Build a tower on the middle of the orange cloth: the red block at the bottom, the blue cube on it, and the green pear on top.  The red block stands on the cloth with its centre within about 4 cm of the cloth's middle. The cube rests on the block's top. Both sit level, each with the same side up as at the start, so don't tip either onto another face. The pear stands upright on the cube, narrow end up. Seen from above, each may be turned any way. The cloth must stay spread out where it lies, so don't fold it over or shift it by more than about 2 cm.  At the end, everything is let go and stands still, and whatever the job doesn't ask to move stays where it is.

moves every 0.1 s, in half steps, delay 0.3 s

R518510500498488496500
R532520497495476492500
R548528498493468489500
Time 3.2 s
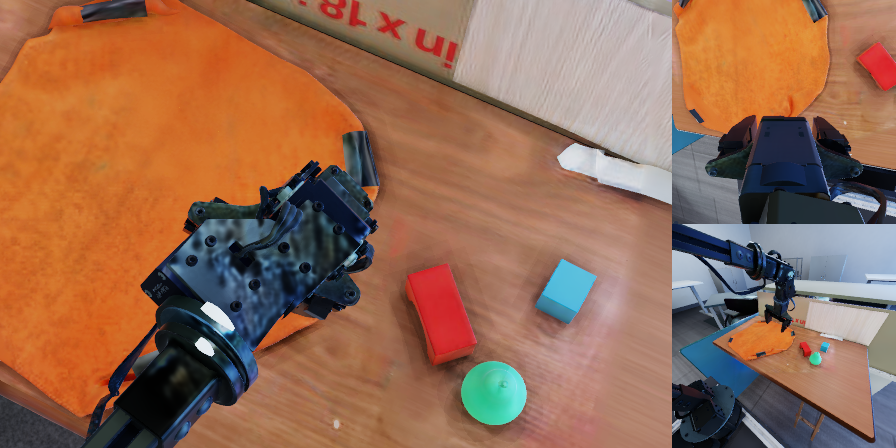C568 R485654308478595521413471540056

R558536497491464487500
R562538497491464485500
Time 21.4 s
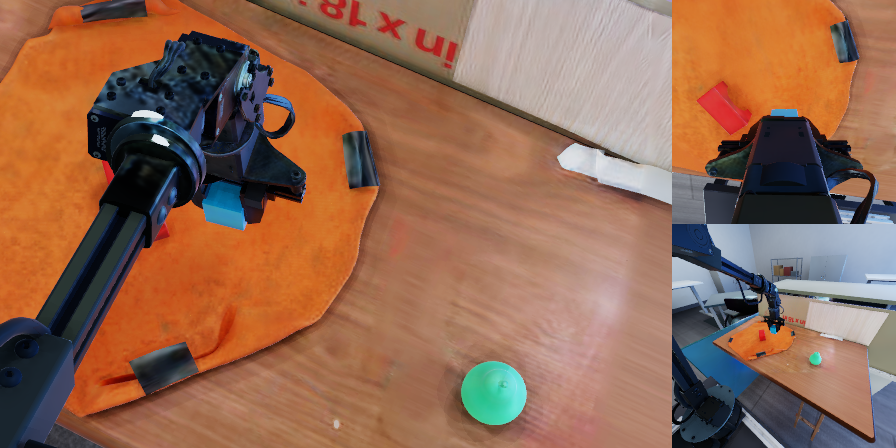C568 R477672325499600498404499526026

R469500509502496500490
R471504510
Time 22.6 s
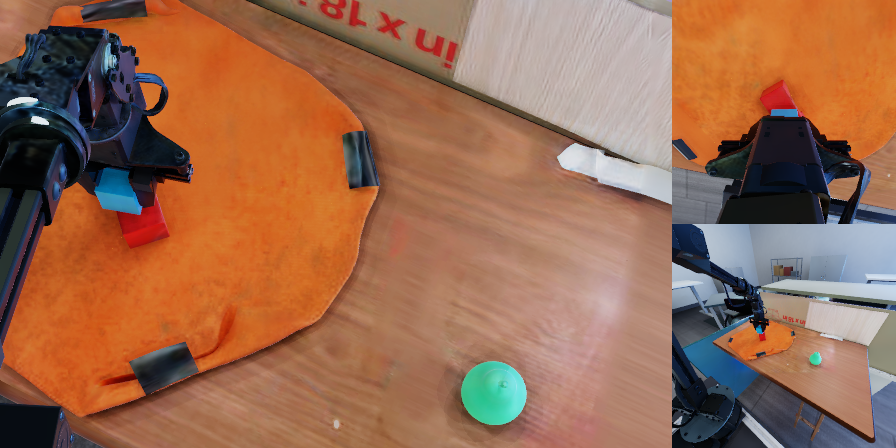C568 R461675328499600499402499519026

R504500504
R504496504
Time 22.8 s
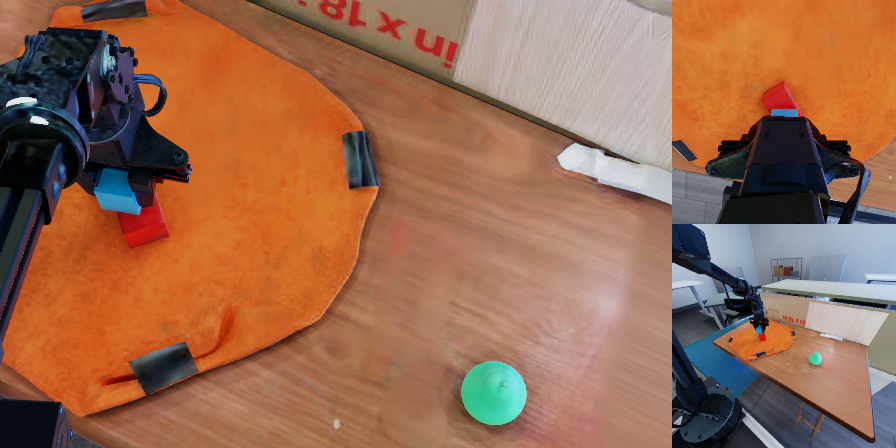C568 R461676328499600499402499519026

R504496504
R504496504
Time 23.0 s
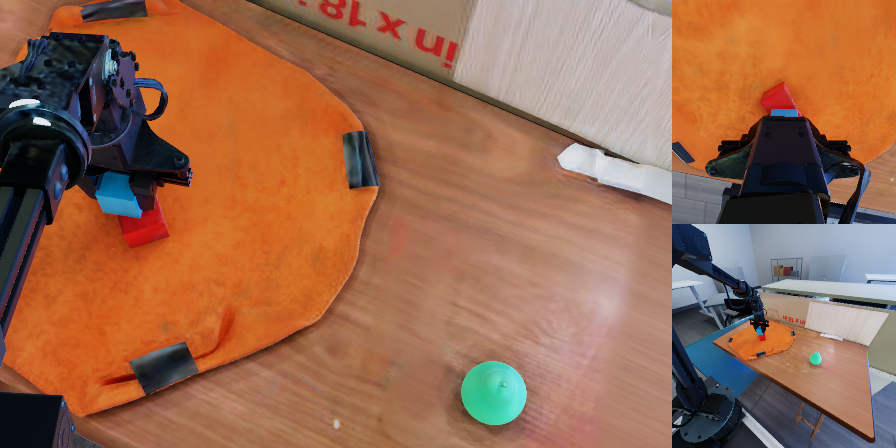C568 R461677328499600499402499519026

R503496506
R502496504
R502496504
hold
R502498500500500500514
R502500500500500500509
R500500500500500500506
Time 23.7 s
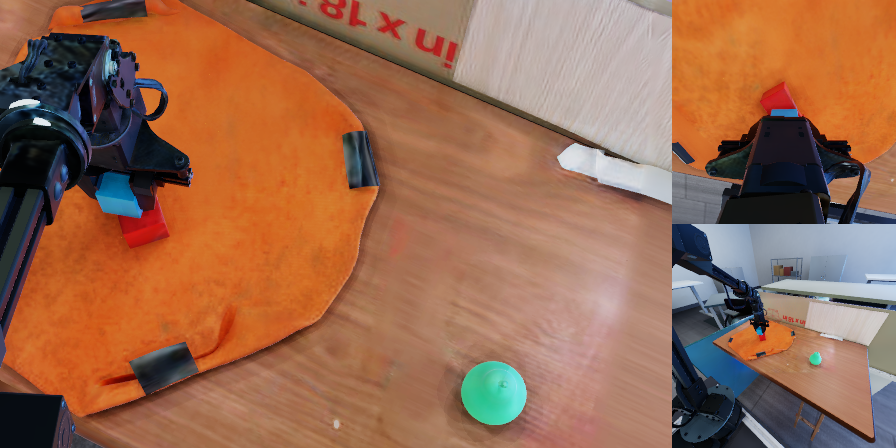C568 R461677328499600499402499519026

hold
hold
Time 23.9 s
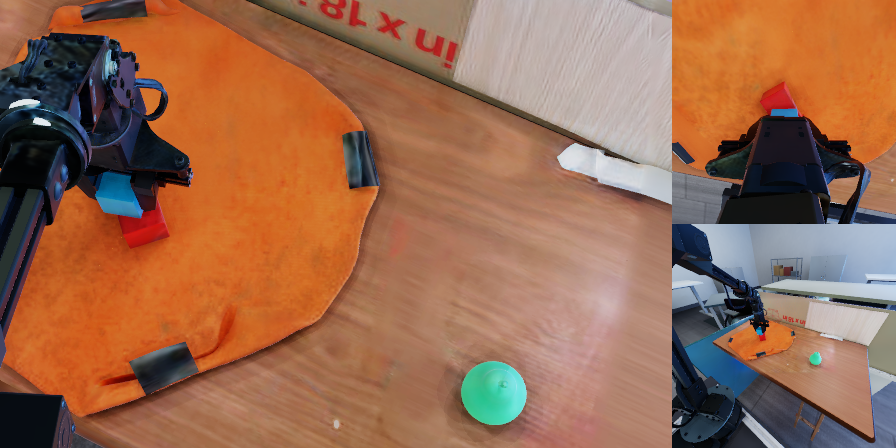C568 R461677328499600499402499519032

hold
R500480500500500500521
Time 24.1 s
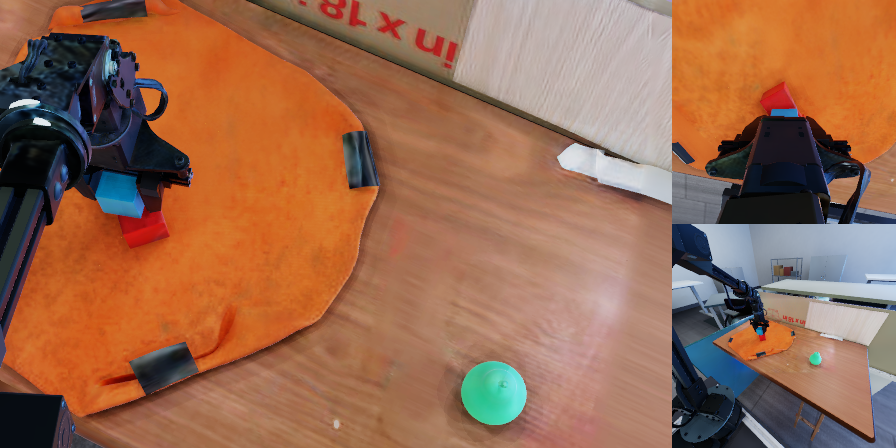C568 R461677328499600499402499519035

R500460500500500500521
R508450497500500500513
R517446491
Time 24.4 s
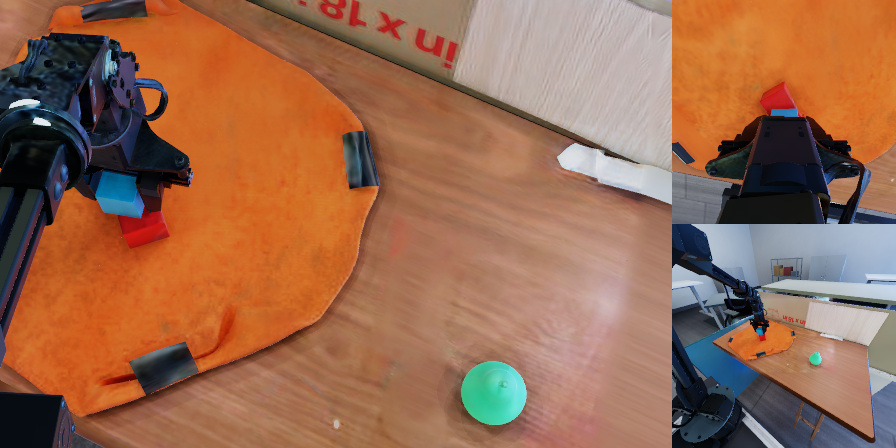C568 R461677329499600499402499519039

R538458479
R559470471
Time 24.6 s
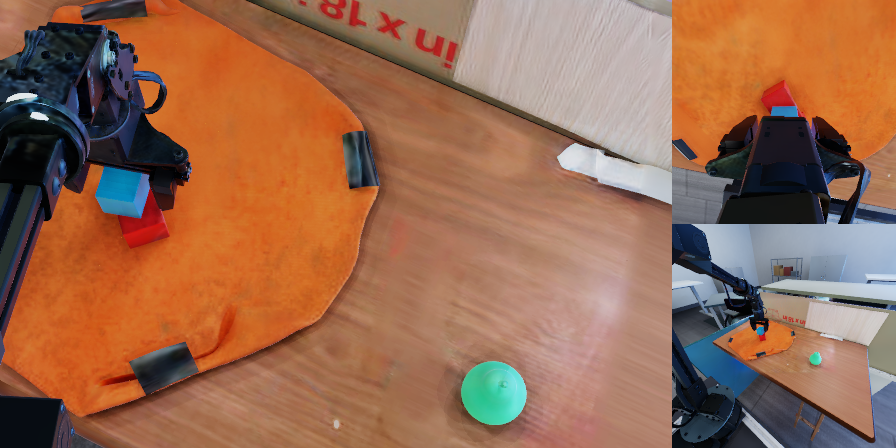C568 R461674328499600498402499519055

R567482464
R568490458
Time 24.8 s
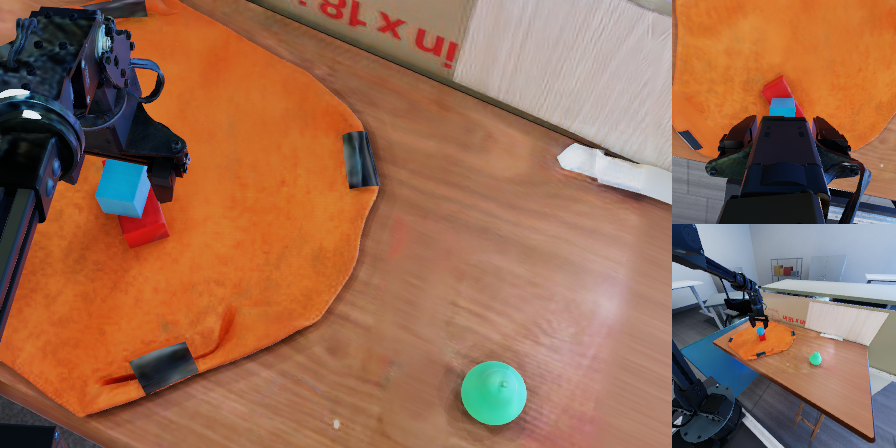C568 R462670328499600499402499518055

R566492457
R568494458
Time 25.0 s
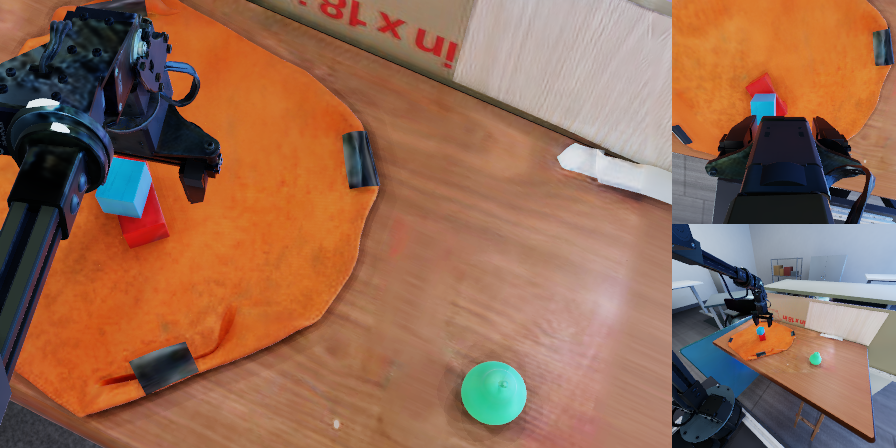C568 R468667326499600500402499518055

R566496457
R566498457500504502500
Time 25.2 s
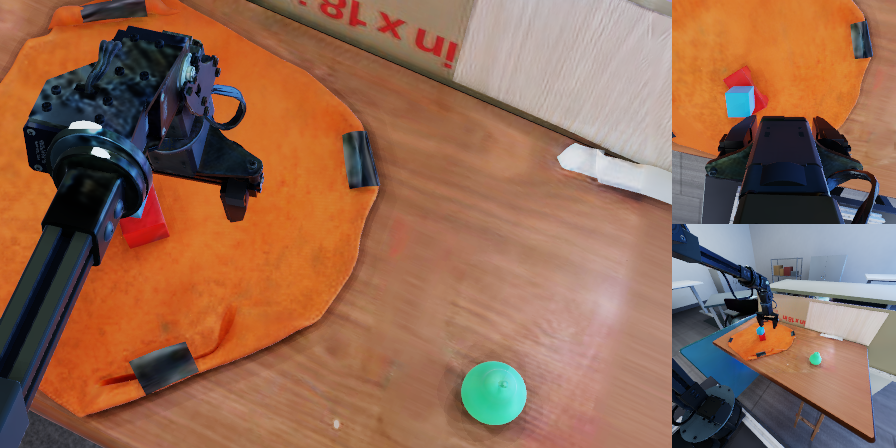C568 R474666322499600500402499518055

R566496457
R566496457
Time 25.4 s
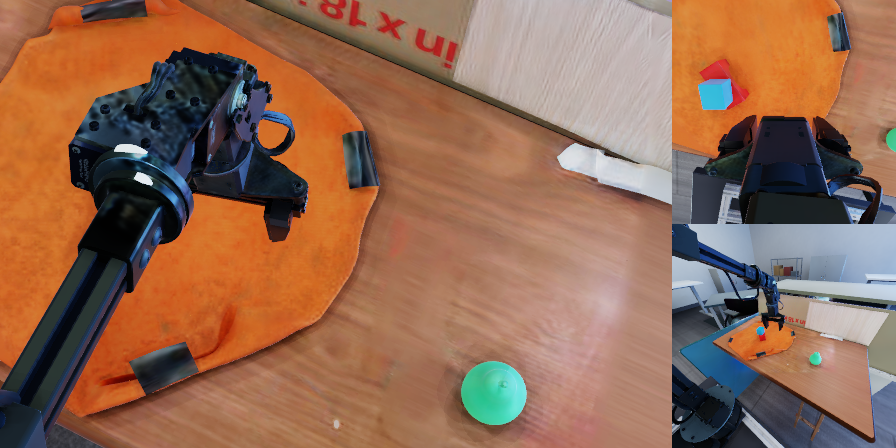C568 R481666319499600500402499518055

R566496459
R566498459
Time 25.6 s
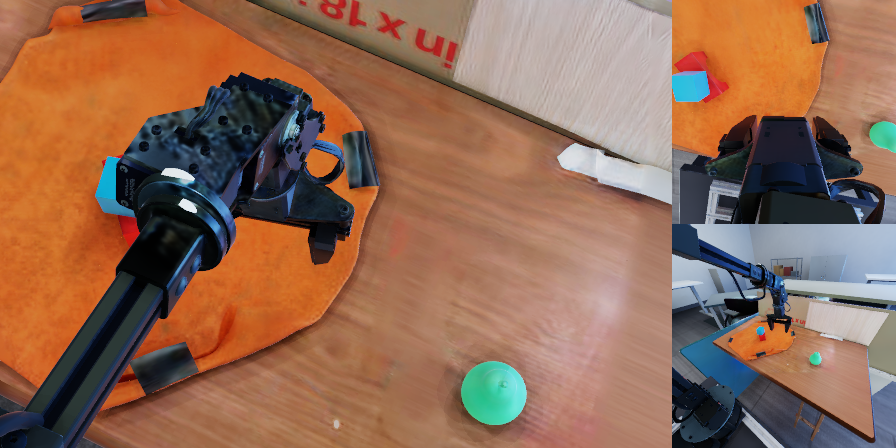C568 R488665315500600500402499518055

R566498459
R566496459
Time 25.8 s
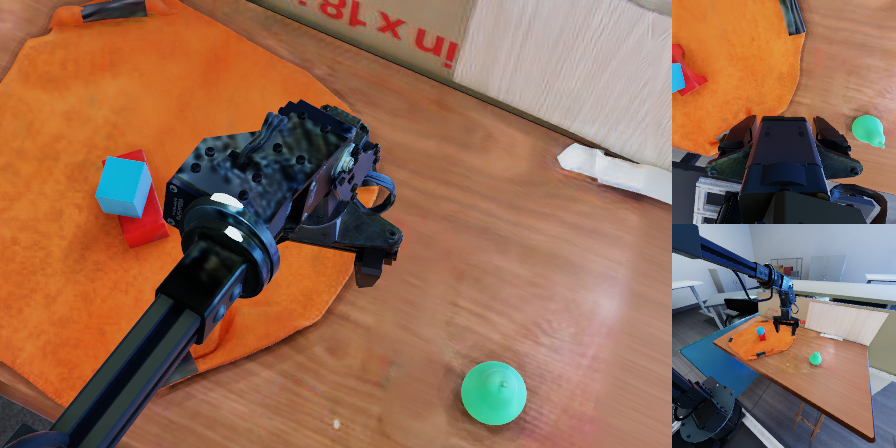C568 R494665311500600501402500518055

R564500461
R561504463
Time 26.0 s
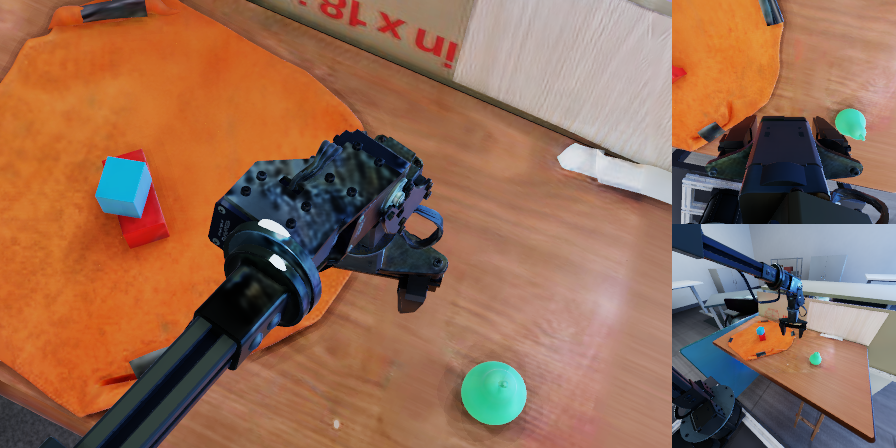C568 R501665307500600501402500519055

R538504473
R532508479
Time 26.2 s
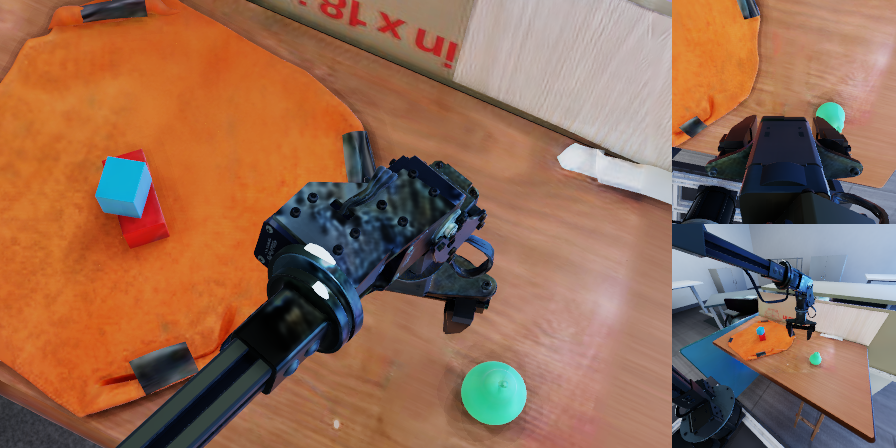C568 R507664304501600502402501519055

R530512480
R532514479
